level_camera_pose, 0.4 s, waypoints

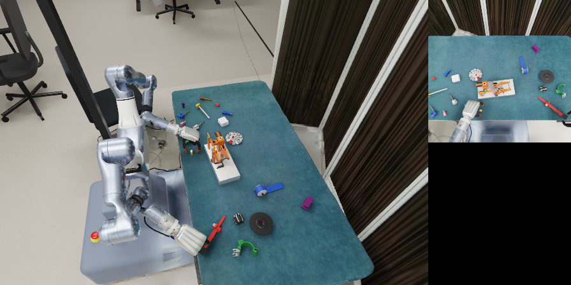R -72 1044 402, 29 82 50, 87 0 -50, 48, tips -24 92 115, -39 131 134, -34 78 77, -48 82 64, -65 80 58. L -133 1114 927, 1 88 -47, 100 0 2, 46, tips -4 94 122, 12 129 148, 13 82 71, 32 78 72, 49 80 66. Camera 1142, -1 75 67, 100 1 0
R482761350529582550587500450048t500500500i500500500m500500500r500500500l500500500 L467779482501588453600500502046t500500500i500500500m500500500r500500500l500500500

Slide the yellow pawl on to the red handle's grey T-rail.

R482761350529582550587500450046t500499501 L466780481501588453600500502043
